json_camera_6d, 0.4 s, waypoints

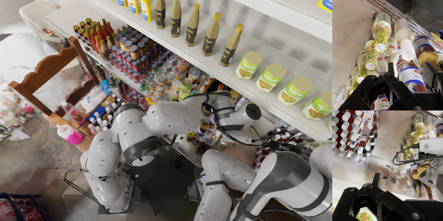R 430 135 628, 19 5 98, -94 -28 20, 89. L 334 107 1007, -2 30 95, -99 -15 2, 52. Camera 1275, 1 -48 -88
{"right": {"position": [0.430, 0.135, 0.628], "rotation": [-0.287, 0.958, 0.009, -0.939, -0.283, 0.196], "gripper": 0.089}, "left": {"position": [0.334, 0.107, 1.007], "rotation": [-0.148, 0.942, -0.301, -0.989, -0.148, 0.023], "gripper": 0.052}}

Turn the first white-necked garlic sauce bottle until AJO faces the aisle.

{"right": {"position": [0.430, 0.135, 0.628], "rotation": [-0.287, 0.958, 0.008, -0.939, -0.283, 0.195], "gripper": 0.089}, "left": {"position": [0.315, 0.113, 1.021], "rotation": [-0.802, 0.579, -0.147, -0.583, -0.704, 0.405], "gripper": 0.052}}
